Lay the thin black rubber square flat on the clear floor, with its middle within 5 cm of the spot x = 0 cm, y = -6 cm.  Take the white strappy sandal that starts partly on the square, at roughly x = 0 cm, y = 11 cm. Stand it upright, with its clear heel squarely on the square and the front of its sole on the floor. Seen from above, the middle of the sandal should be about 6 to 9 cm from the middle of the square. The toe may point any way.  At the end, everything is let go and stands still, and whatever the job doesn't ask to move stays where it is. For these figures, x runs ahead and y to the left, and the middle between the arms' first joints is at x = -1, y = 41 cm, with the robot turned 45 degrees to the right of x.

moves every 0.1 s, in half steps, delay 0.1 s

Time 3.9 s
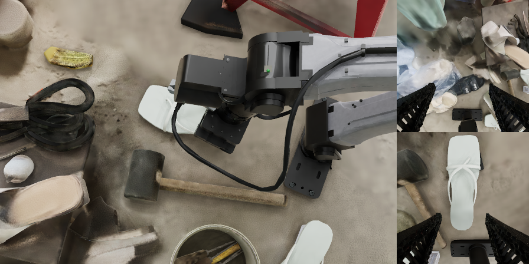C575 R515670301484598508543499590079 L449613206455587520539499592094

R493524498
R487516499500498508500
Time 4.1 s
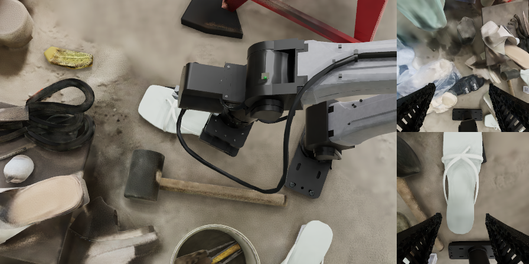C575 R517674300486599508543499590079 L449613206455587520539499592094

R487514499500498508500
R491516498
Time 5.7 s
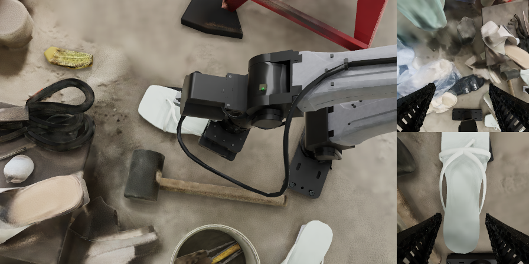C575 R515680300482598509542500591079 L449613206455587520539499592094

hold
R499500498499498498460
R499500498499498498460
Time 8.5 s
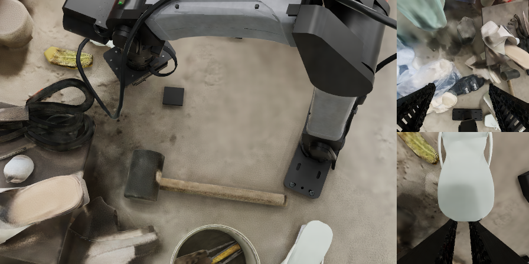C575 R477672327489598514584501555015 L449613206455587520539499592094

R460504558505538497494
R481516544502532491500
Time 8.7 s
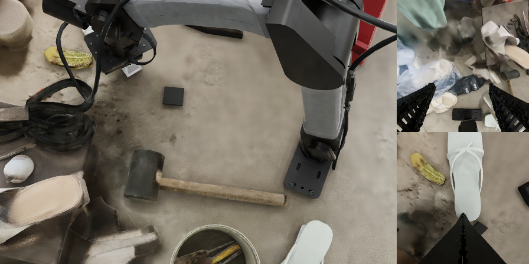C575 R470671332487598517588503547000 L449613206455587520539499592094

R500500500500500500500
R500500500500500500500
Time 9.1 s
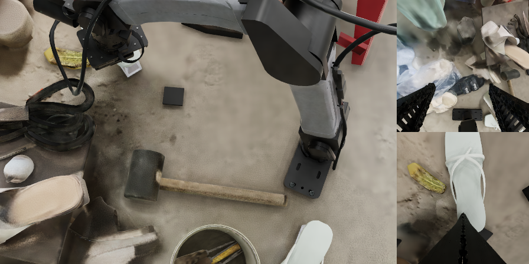C575 R467673334489598517590503542000 L449613206455587520539499592094

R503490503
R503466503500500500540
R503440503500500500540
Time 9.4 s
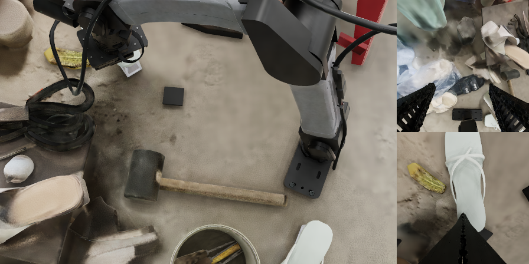C575 R467673334489598518590503542008 L449613206455587520539499592094

R528442488496514499540
R559456472491528496535
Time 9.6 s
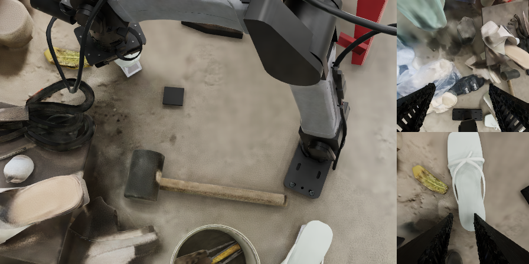C575 R466671335488598518591504542043 L449613206456587520539499592094

R568472467488528493526
R582476459486534493510
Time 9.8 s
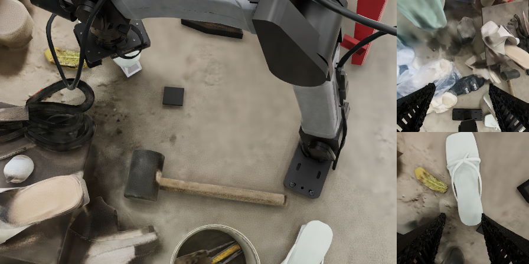C575 R470669333490598517593503536073 L449613206456587520539499592094

R585480452484540494500
R575484457484534496500
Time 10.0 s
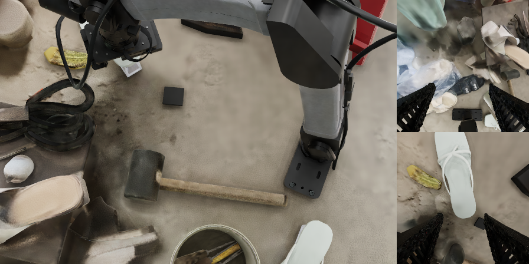C575 R474668332492598516595503530074 L449613206456587520539499592094

R574484453482536496500
R578486450482540496500
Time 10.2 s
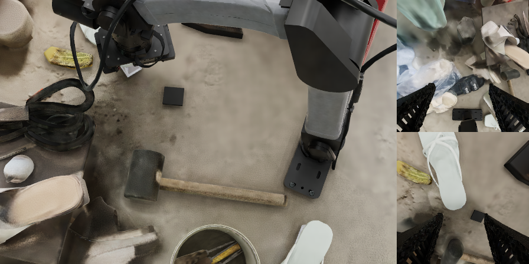C575 R480668328494599514598503521074 L449613206456587520539499592094

R571488456484534496500
R563506458482536494500
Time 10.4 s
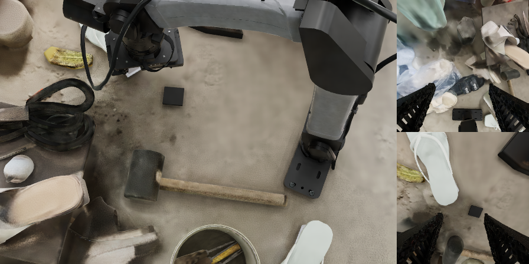C575 R484668326495599512599503514074 L449613206456587520539499592094

R552522463482538496500
R549532466482536494500
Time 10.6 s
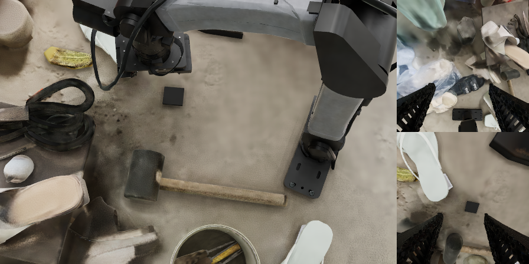C575 R488669324498600509600502507074 L449613206456587520539499592094

R529528478487530499500
R507518488491524506500
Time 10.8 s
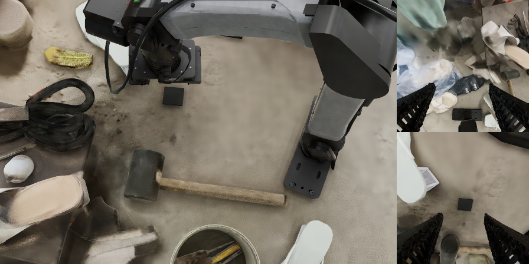C575 R492674321502600505600498499074 L449613206456587520539499592094

R500516492494520508500
R498516494493516506500
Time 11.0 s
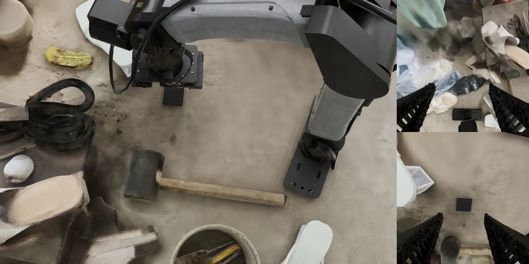C575 R493676321502600504600498495074 L449613206456587520539499592094

R498514494493514504500
R501514496492512502500
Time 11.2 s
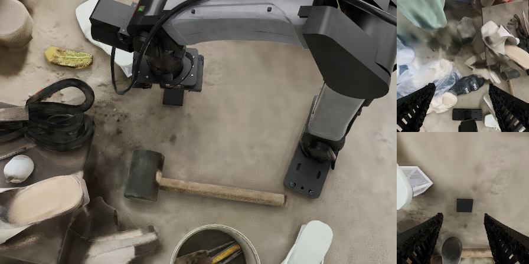C575 R492677320501600504600500492074 L449613206456587520539499592094

R505518497494512500500
R509522495493512498500
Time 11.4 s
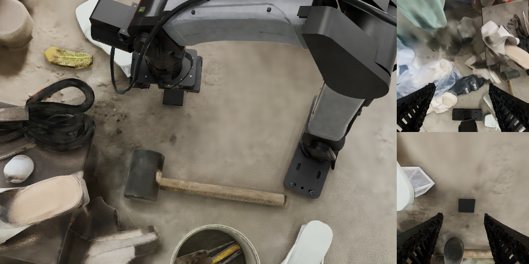C575 R491678320499600504600501490074 L449613206456587520539499592094

R509524495493512498500
R509520495493510498500
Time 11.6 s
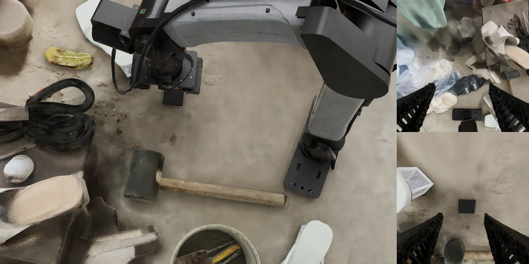C575 R492679320499600503599501489074 L449613206456587520539499592094

R508514498493508498500
R508508498493508498500
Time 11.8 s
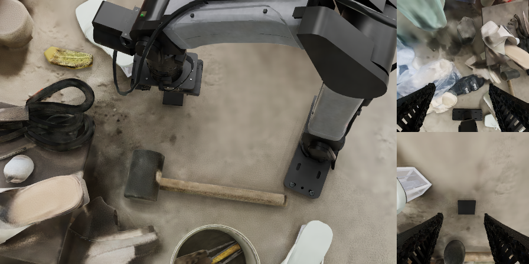C575 R491680320499600503599502488074 L449613206456587520539499592094

R510508497493508496500
R512506497493508496500
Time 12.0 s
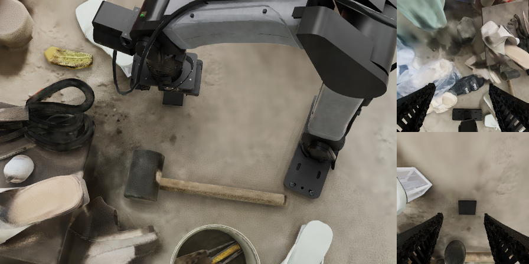C575 R491680320499600503599502488074 L449613206456587520539499592094

R510506497493506496500
R510504497495506495500
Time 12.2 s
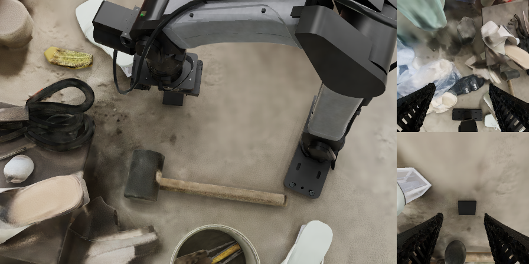C575 R491681320499600502599502487074 L449613206456587520539499592094

R509504495495502497500
R507500496
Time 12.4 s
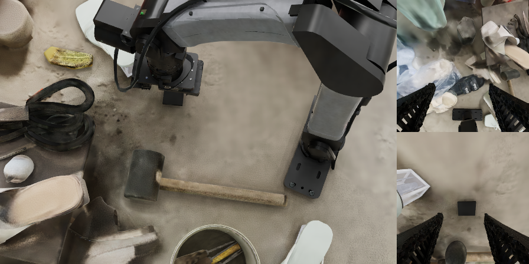C575 R492681320499600501599501485074 L449613206456587520539499592094

R507500496
R507500496
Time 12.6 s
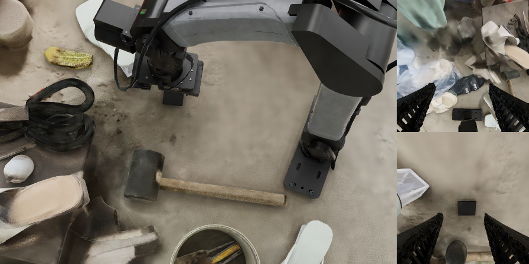C575 R492681320499600500599501485074 L449613206456587520539499592094

R507500496
R508500498
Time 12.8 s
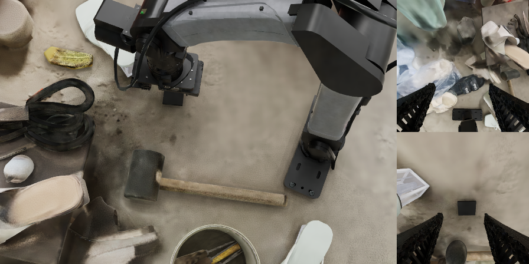C575 R492681320499600500599501485074 L449613206456587520539499592094

R508500498
R506500498
hold
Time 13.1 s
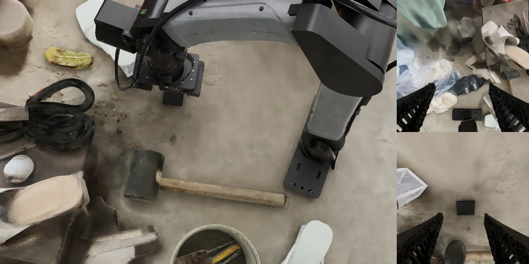C575 R492681320500600500599500485074 L449613206456587520539499592094

hold
hold
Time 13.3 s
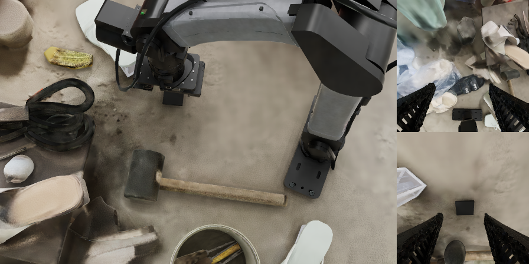C575 R493681320500600500599500485074 L449613206456587520539499592094

hold
R501510498502496499500
R503520497502492499500
R501522498502492499500
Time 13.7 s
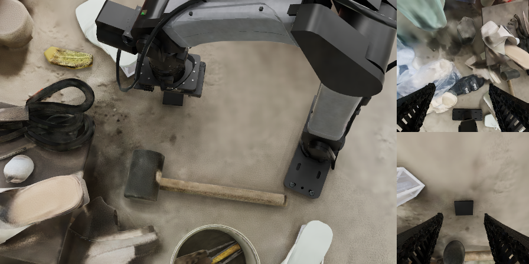C575 R494682319501600499599498485074 L449613206456587520539499592094

R490520501503492503500
R482518503504492507500
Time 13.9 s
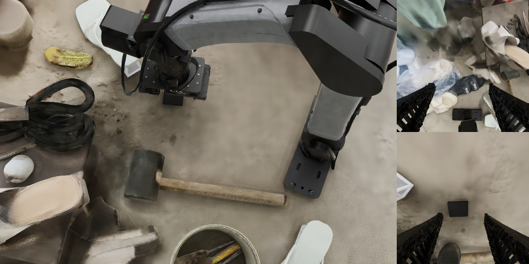C575 R496684318504600498599496486074 L449613206456587520539499592094

R480522503504492507500
R482526501502492508500
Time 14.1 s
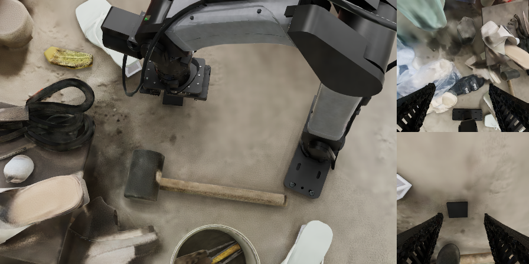C575 R496685318504600498599496486074 L449613206456587520539499592094

R478520504504492507500
R478518504504492507500
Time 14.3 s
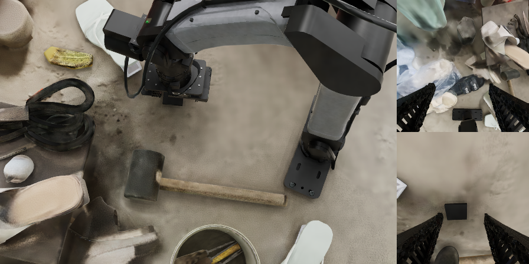C575 R497686318504600498599496487074 L449613206456587520539499592094

R476518504505494509500
R478516504504494507500
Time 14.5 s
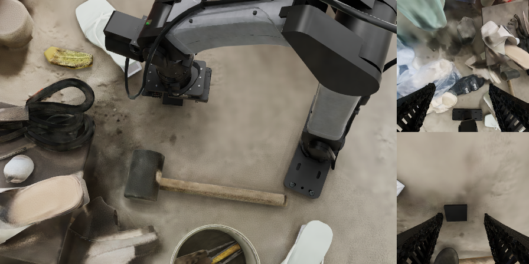C575 R496687318503600499599496487074 L449613206456587520539499592094

R478512504502494508500
R477508506502494508500
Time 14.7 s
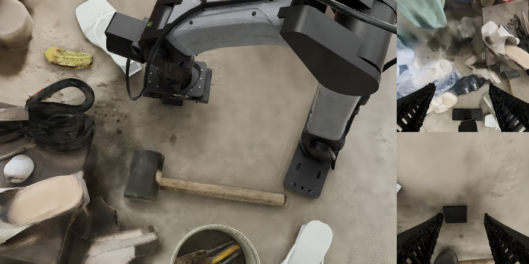C575 R497688318504600498599496487074 L449613206456587520539499592094

R477506506504494507500
R478506504504494507500
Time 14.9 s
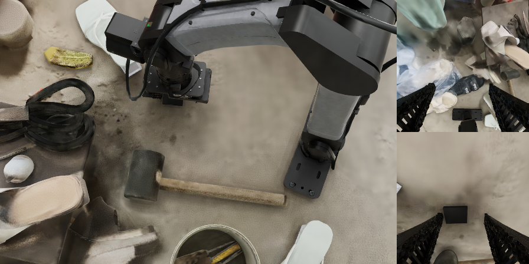C575 R496688318504600499599496487074 L449613206456587520539499592094

R478506504504494507500
R481504505503496505500
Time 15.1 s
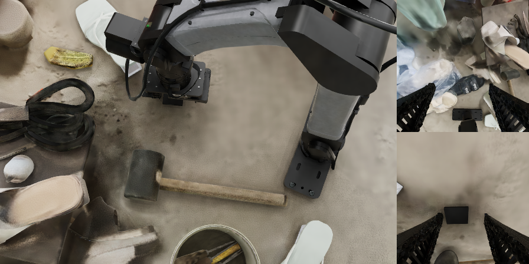C575 R496688319503600499599497488074 L449613206456587520539499592094

R486502502
R492500500
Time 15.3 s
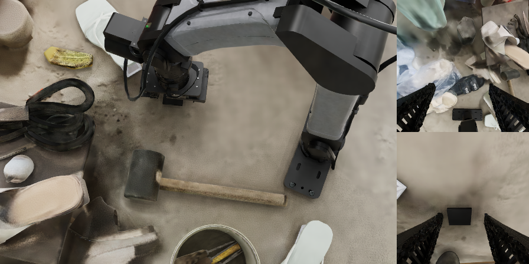C575 R495689319502600499599498488074 L449613206456587520539499592094

R492500500
R494500502
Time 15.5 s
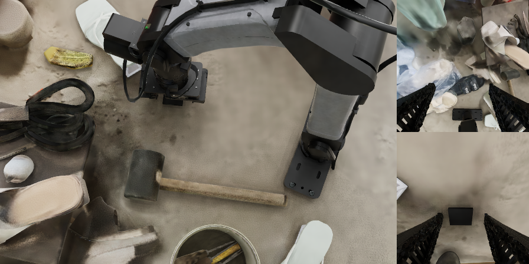C575 R494689319501600500599499489074 L449613206456587520539499592094

hold
hold
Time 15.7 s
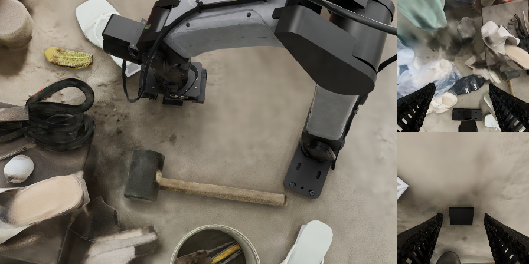C575 R494689319501600500599499489074 L449613206456587520539499592094

hold
hold
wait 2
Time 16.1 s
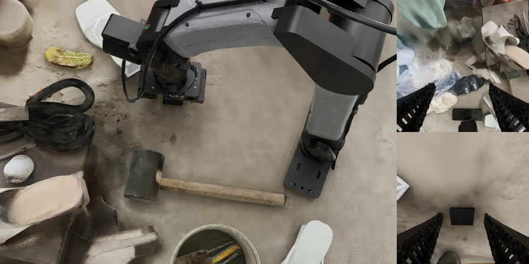C575 R494689319501600500599499489074 L449613206456587520539499592094

hold
hold
R502498501500500500460
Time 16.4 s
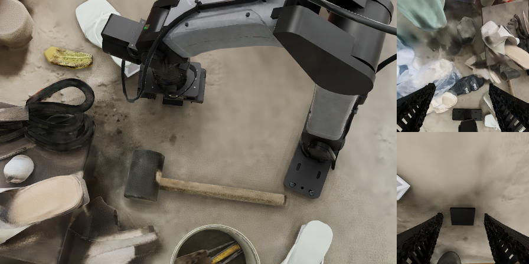C575 R494689319501600500599499489074 L449613206456587520539499592094

R504496499500500500460
R508496498500500500460
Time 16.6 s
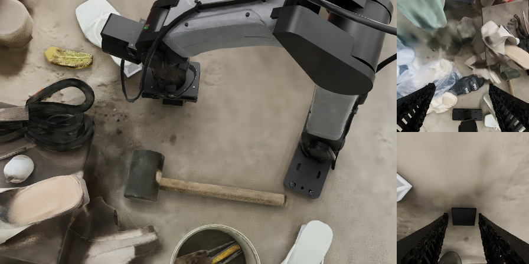C575 R493689319500600500599500489047 L449613206456587520539499592094

R508496498500500500462
R508496498500500500463
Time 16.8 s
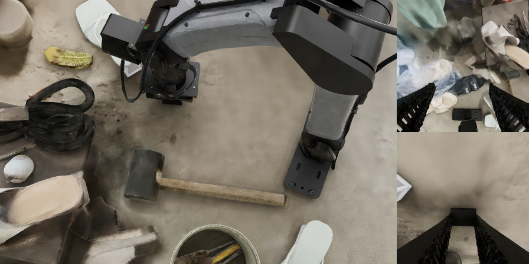C575 R493689319500600500599500489039 L449613206456587520539499592094

R508496498500500500463
R508486498
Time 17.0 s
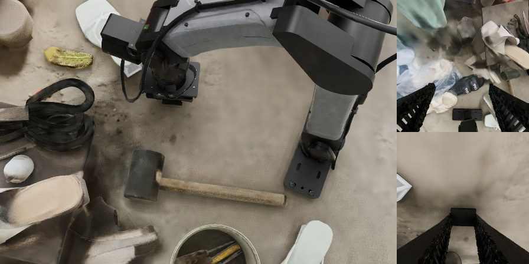C575 R493689319500600500599500489039 L449613206456587520539499592094

R508476498
R509458510500488500490
R510442520500474500490
R509440533500462500490
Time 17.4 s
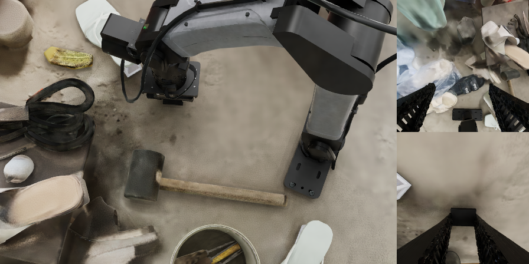C575 R493688319501600500600499493039 L449613206456587520539499592094

R511450542501456502490
R518466545499452498490
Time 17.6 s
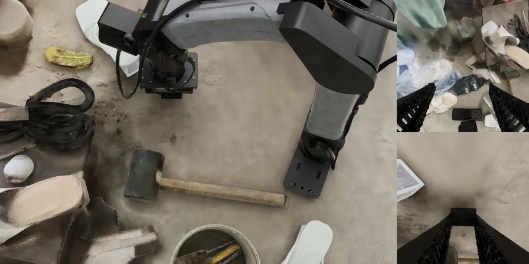C575 R492684323500600500600500504039 L449613206456587520539499592094

R520474542499450498490
R515478541499448498490
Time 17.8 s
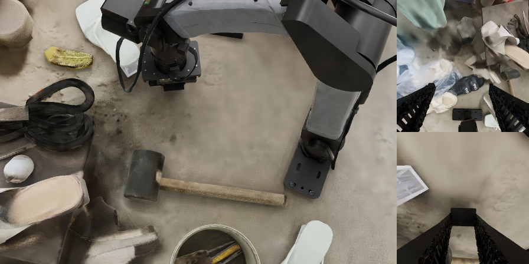C575 R494683326500600500599500516039 L449613206456587520539499592094

R515482541499446498490
R515488541499446498490
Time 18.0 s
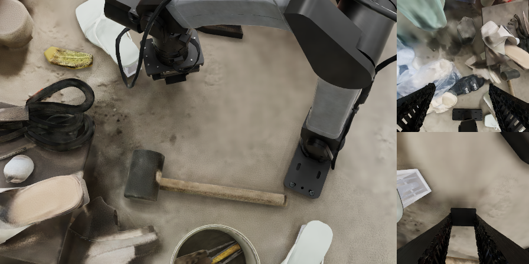C575 R494682329499600500597501525039 L449613206456587520539499592094

R516492543499446496490
R516496543499446496490
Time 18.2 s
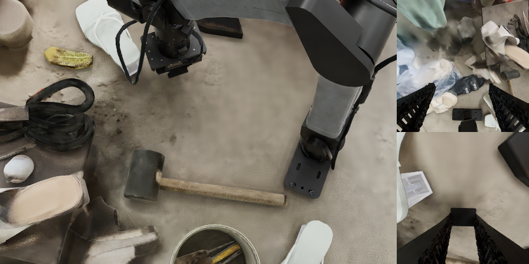C575 R495681333499600501592501540039 L449613206456587520539499592094

R516498543499446496490
R515504540499450496490
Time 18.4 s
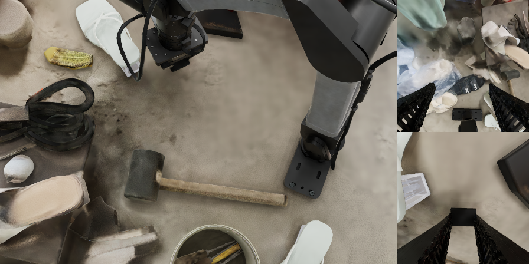C575 R495682337499600501586501551039 L449613206456587520539499592094

R511510534499456496490
R510512528499462496490
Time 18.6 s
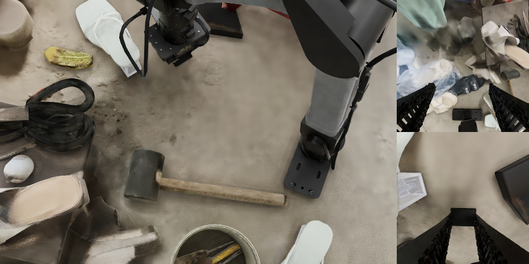C575 R497683339500600500580500560039 L449613206456587520539499592094

R504506522499474498490
R498506517501484502490
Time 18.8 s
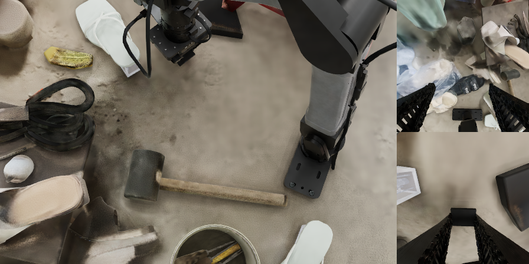C575 R498684340501600499576500565039 L449613206456587520539499592094

R496506516501492502490
R495512514
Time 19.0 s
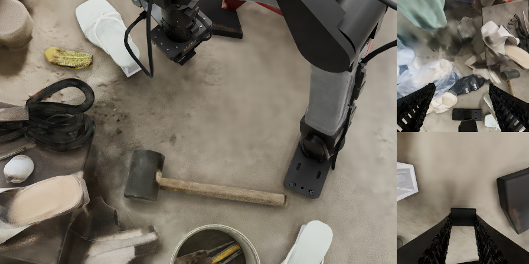C575 R498685340502600499573500568039 L449613206456587520539499592094

R495514514
R495516512
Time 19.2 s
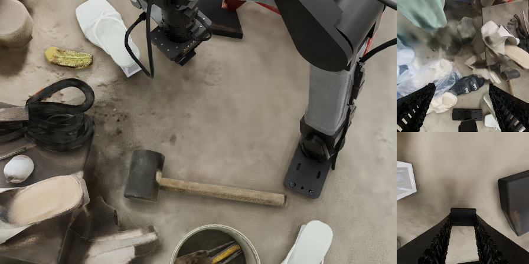C575 R498686340502600498572500570039 L449613206456587520539499592094

R497514511
R500514508
